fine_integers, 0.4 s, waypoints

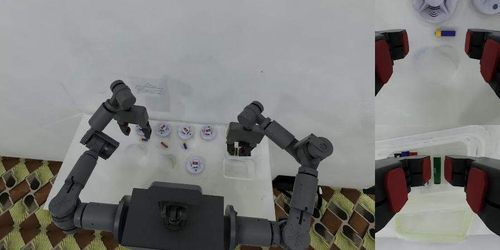R 482 -298 18, -1 0 -100, 6 100 0, 33. L 514 295 90, 7 -1 -100, -14 -99 0, 106. Camera -135 -40 1271, 53 4 -85, 9 -100 1
48224,-29761,1796,-933,-31332,-73,3311,51350,29543,9018,31303,-2135,1119,10600

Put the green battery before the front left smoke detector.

48255,-29753,1094,-925,-31423,-79,2949,51352,29557,9000,31305,-2132,1117,10600
